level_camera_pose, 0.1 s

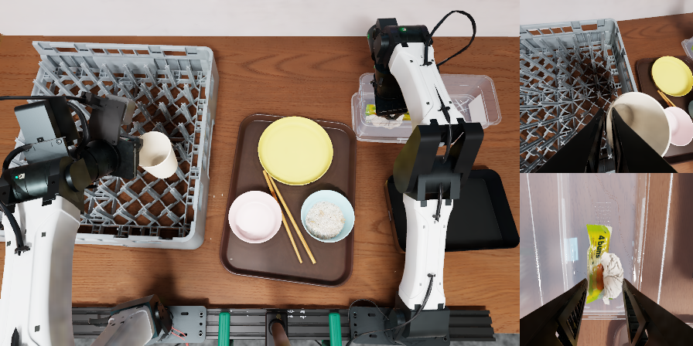R 321 735 431, 34 94 -2, -4 -1 -100, 47. L -237 576 265, 21 77 60, 97 -7 -24, 10. Camera 791, 0 94 34, 100 1 0
R580684358534594498496499400047 L441644316521577560597493476010

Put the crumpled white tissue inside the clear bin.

R579662357535592518500520402047 L441644316521577560597493476000
